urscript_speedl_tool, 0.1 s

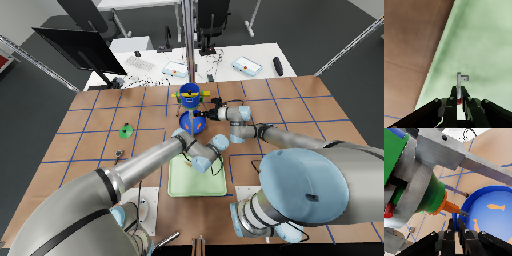R -8 632 380, -83 49 28, 56 75 36, 8. L -13 775 93, -39 91 -17, 42 1 -91, 9. Camera 813, -5 91 41, 100 5 0

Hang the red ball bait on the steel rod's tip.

speedl(in_tool([0.000, 0.000, 0.000, 0.00, 0.00, 0.00]), a=5) # right
rq_move(255) # right
speedl(in_tool([-0.026, -0.280, -0.060, -0.01, 0.97, -0.10]), a=5) # left
rq_move(255) # left
